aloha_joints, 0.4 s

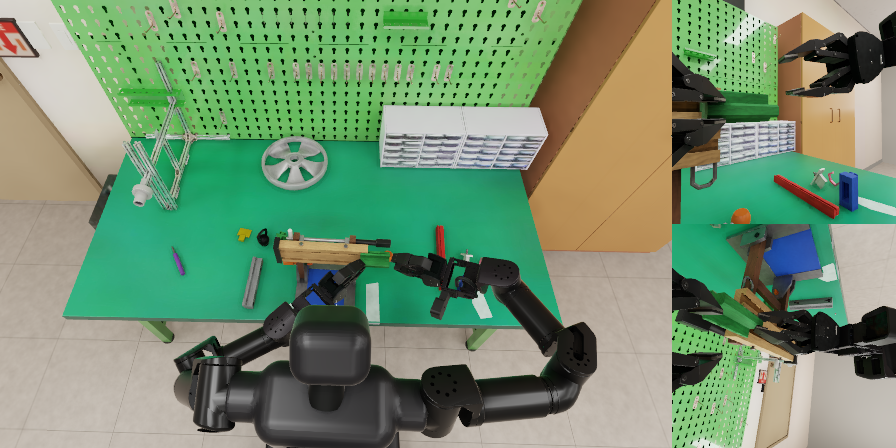R joints -69 -81 84 -105 28 -43 -8, 426 -186 322, 35 89 -29, 1 30 95, 41. L joints -14 33 -56 -119 -62 16 -7, 437 -77 268, 68 -73 3, 2 -2 -100, 18. Camera -151 -29 1428, 54 2 -84, 4 -100 0
[-0.239, 0.575, -0.981, -2.078, -1.082, 0.272, -0.115, 0.17, -1.201, -1.418, 1.470, -1.832, 0.483, -0.744, -0.133, 0.38]

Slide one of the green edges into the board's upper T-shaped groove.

[-0.239, 0.575, -0.981, -2.078, -1.082, 0.272, -0.115, 0.04, -1.107, -1.337, 1.514, -1.691, 0.627, -0.783, -0.453, 0.38]
